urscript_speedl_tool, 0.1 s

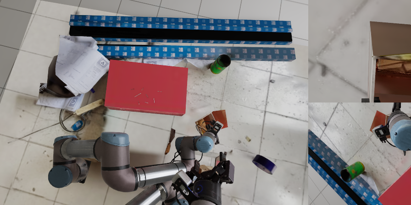R 184 617 -71, 31 71 63, -73 60 -32, 87. L 387 1153 27, 47 85 23, -44 -1 90, 5. Camera 1211, 0 98 18, 100 0 0

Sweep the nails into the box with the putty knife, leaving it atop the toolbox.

speedl(in_tool([0.000, 0.000, 0.000, 0.00, 0.00, 0.00]), a=5) # right
rq_move(1) # right
speedl(in_tool([-0.032, 0.001, -0.053, 0.00, 0.00, 0.00]), a=5) # left
rq_move(255) # left
